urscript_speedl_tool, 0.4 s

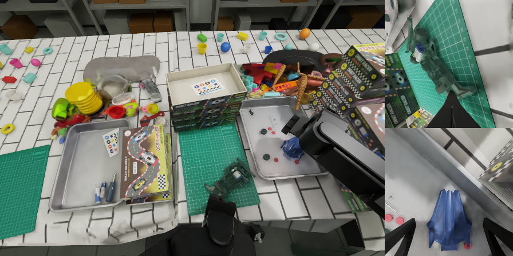R 359 526 254, 20 96 21, 73 0 -69, 92. L 73 536 73, 19 74 65, -20 68 -71, 0. Base. Camera 566, -1 86 50, 100 1 0

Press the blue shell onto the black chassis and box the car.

speedl(in_tool([-0.003, 0.001, 0.018, 0.01, -0.01, 0.02]), a=5) # right
rq_move(22) # right
speedl(in_tool([0.001, 0.014, 0.013, -0.01, 0.00, 0.00]), a=5) # left
rq_move(255) # left
set_base([0.000, 0.000, 0.000])
